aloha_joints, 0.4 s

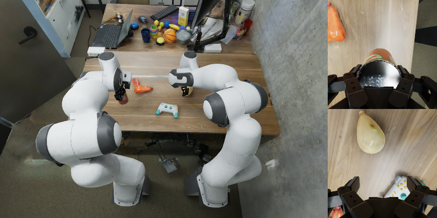R joints 14 21 3 -119 5 139 35, 557 -67 128, -3 7 -100, -92 -39 0, 85. L joints -13 -10 19 -142 5 132 49, 453 308 228, 0 0 -100, -100 2 0, 63. Camera -125 44 1156, 46 0 -89, 1 -100 1
[-0.218, -0.177, 0.339, -2.474, 0.086, 2.308, 0.864, 0.74, 0.247, 0.363, 0.048, -2.073, 0.086, 2.421, 0.617, 1.00]

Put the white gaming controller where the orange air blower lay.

[-0.218, -0.177, 0.339, -2.474, 0.086, 2.308, 0.864, 0.27, 0.316, 0.258, 0.050, -2.247, 0.146, 2.536, 0.903, 1.00]
